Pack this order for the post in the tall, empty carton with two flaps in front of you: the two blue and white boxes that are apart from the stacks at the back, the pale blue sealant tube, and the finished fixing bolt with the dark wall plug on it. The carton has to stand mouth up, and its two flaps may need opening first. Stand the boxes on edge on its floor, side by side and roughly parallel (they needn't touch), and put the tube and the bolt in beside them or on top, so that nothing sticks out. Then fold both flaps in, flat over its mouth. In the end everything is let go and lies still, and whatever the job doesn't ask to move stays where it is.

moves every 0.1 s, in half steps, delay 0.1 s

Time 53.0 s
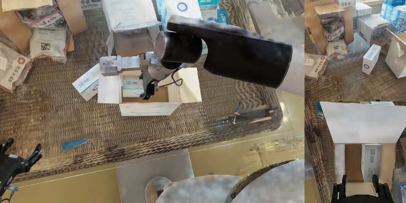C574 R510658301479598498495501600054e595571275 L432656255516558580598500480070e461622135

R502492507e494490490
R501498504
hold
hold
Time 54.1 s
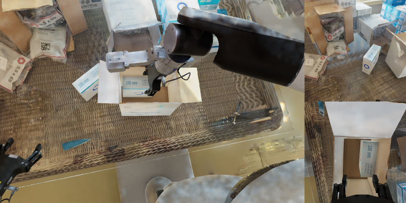C574 R516654303476597499486497599054e603569274 L432656255516558580598500480070e461622135

R567452502507470514500e599494489
R581452495510466511500e609498483
R592456485510462509500e612506478
R597462482511460505500e612512471
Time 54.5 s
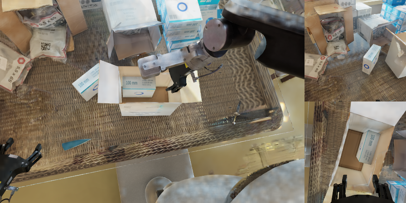C574 R532646303470595498462490592054e622569271 L432656255516558580598500480070e461622135

R599470481514462501500e604518468
R597476480515464497500e597524466
R589482480515468495500e584526467
R576488485514474495500e569526469
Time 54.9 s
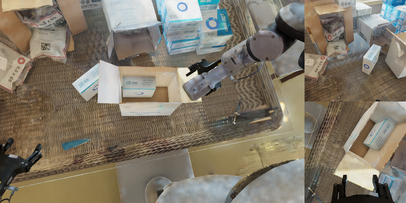C574 R552642299473596500439482577054e641573266 L432656255516558580598500480070e461622135

R558492489511482497500e552520473
R534496494507490498500e531514483
R514496495e514506493
hold
